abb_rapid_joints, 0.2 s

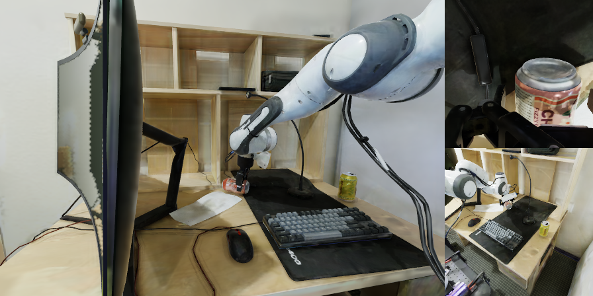R joints 10 62 5 -66 -8 141 -44, 801 178 39, 24 3 -97, -83 52 -19, 88. Camera 17 399 355, 97 -16 -16, -16 -99 1
MoveAbsJ [9.5,61.5,4.8,-65.9,-8.2,140.7,-43.5], vmax, fine, tool0;
g_MoveTo 88.0;

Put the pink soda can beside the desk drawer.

MoveAbsJ [8.9,65.2,5.9,-61.0,-7.1,139.8,-44.2], vmax, fine, tool0;
